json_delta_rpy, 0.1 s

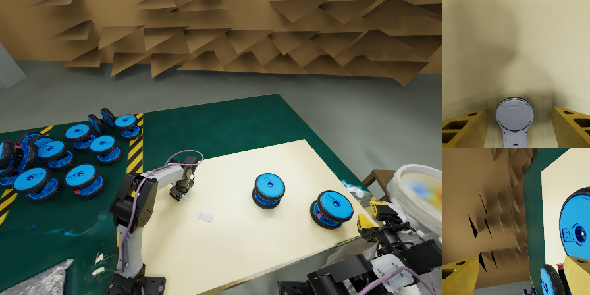R 226 -506 224, 99 3 -15, -15 2 -99, 72. L 384 219 17, 13 21 -97, 86 -51 1, 53. Camera -71 19 842, 68 1 -73, 3 -100 2

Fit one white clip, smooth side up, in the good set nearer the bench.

{"left": {"grip": 0.55}}
